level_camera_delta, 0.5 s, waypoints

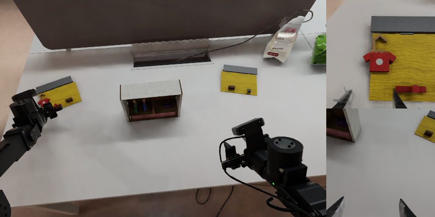R 209 577 228, -27 61 74, 94 1 34, 58. L -480 706 409, -36 60 72, 90 0 44, 41. Camera 748, 0 86 51, 100 0 0

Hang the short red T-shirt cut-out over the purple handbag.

R489497499503507510499 L498496511501500499499
